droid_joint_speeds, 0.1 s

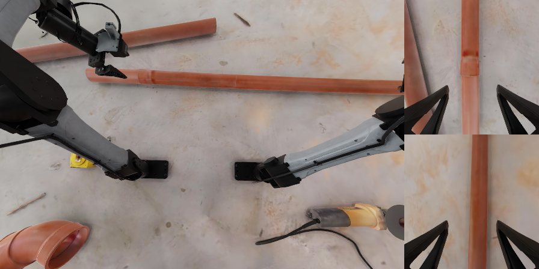R joints -52 135 123 -44 6 39, 351 -708 127, 27 -50 -83, -96 -3 -29, 85. L joints 19 118 101 -79 25 112, 375 287 126, 5 -42 -90, -100 2 -7, 84. Camera 56 -5 549, 16 1 -99, 2 -100 -1

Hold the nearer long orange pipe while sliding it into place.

[0.02, 0.03, 0.04, -0.02, 0.02, 0.03, 0.14, 0.03, -0.02, -0.04, 0.05, 0.02, 0.00, 0.13]
